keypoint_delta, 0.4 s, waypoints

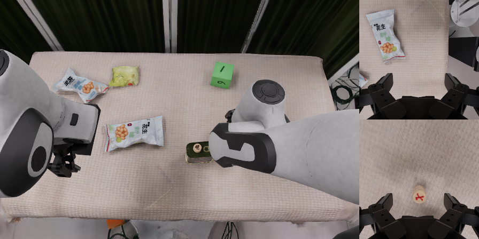R 194 796 256, 0 100 0, 35 0 -94, 85. L -225 573 159, 1 100 -2, -8 -2 -100, 85. Camera 839, 1 93 38, 100 -1 0

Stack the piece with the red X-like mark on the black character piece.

R500499498514500462486500537 L500500500500501500500500500
